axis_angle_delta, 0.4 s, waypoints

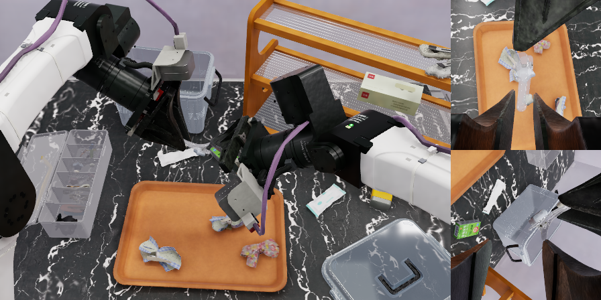R 326 0 214, 20 79 -59, 22 55 81, 47. L 342 66 226, -22 -83 -52, -97 17 15, 16. Camera -115 -3 734, 65 0 -76, 1 -100 0

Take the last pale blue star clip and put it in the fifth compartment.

right position: -2.8 -6.3 1.7; rotation: -0.13 0.14 -0.98 7.8; gripper: 4.6
left position: 3.1 6.3 -2.3; rotation: 0.83 -0.52 0.21 8.4; gripper: 1.3
